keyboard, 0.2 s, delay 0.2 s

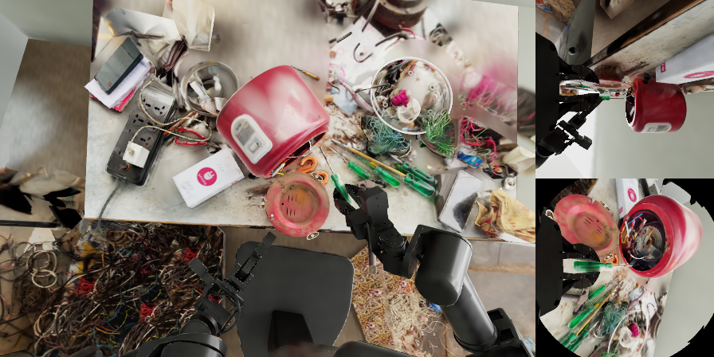R 205 854 110, -25 73 64, 93 -1 37, 23. L 5 883 -16, 61 13 78, 8 -99 11, 23. Camera 975, 0 99 17, 100 0 0

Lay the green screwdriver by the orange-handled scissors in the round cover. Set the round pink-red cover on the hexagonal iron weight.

R> x23 L> a1 r4
